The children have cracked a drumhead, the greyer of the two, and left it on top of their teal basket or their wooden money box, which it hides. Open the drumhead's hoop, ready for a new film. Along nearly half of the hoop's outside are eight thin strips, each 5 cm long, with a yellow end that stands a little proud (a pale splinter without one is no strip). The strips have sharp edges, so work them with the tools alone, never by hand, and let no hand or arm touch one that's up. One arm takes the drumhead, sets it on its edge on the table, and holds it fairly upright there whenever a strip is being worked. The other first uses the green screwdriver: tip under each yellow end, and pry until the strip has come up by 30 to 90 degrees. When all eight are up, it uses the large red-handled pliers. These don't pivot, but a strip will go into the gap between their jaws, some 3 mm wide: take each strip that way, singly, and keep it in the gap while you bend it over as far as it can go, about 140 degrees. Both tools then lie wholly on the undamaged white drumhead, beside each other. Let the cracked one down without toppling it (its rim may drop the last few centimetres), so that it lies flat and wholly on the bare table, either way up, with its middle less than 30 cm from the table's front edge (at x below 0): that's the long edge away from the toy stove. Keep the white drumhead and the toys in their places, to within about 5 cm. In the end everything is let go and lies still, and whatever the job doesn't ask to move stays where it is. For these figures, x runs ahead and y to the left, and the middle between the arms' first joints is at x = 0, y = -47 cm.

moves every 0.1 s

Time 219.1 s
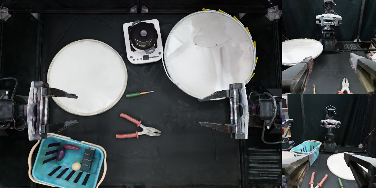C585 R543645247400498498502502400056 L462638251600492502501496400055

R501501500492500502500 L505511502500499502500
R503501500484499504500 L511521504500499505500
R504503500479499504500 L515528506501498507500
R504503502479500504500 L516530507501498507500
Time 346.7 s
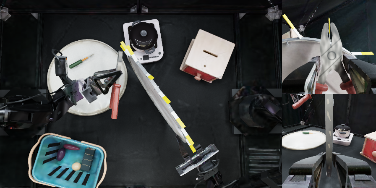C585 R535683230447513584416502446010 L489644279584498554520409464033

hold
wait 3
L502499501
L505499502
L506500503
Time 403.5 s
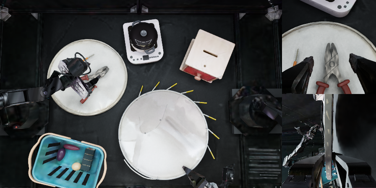C585 R541691200433522571489403521010 L460696290559566547563499423053

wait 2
R500505500500500499491
R500509500500499498491
R500512500
R500513501500499498491
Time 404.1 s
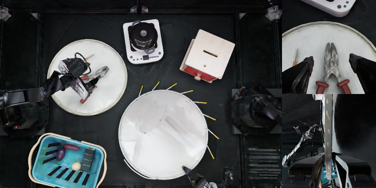C585 R541693200433523571488403521010 L460696289559566547563499422053

R500518502496499494540
R499523503492499490540
R499525506489500487537
R498520507487501486517
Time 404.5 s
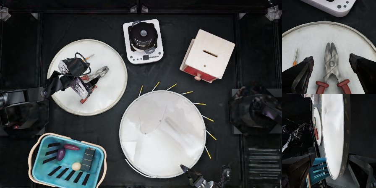C585 R541700199435537566476407528053 L460696289559566547563499422053

R498518507487501485500
R498517508486501485500
R499519505486500486500
R500519505486501486500
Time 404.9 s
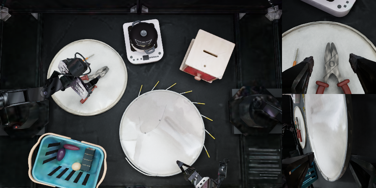C585 R540706200443557559460418541055 L460696289559566547563499423053

R501517502486501486500
R502515502486501486500
R503511501485501486500
R503508500485501486500
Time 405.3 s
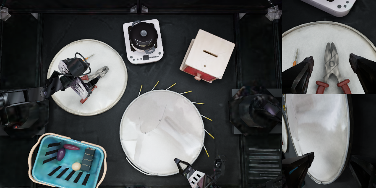C585 R540711200455575549446434552055 L460696289559566547563499423053

R504506499485501486500
R504506499486501486500
R505505498487502488500
R505503496489502490500
